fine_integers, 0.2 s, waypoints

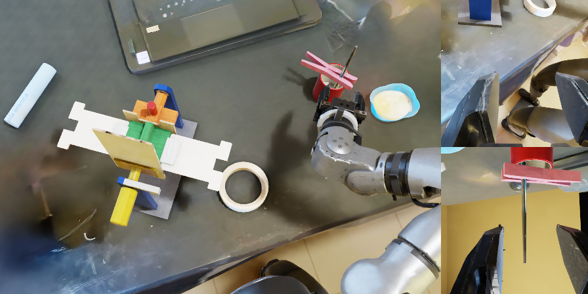R 301 -326 169, 60 -62 -50, 72 70 -1, 44. L 159 199 143, 39 -74 -54, -77 -59 24, 47. Camera 96 35 979, 26 -15 -95, -49 -87 0
30121,-32567,16857,8290,19687,-4842,4409,15908,19916,14334,21490,-8971,9791,4715

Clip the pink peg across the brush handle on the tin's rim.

28866,-31266,17457,8350,19722,-4785,4483,15896,19846,14377,21483,-9040,9768,4824
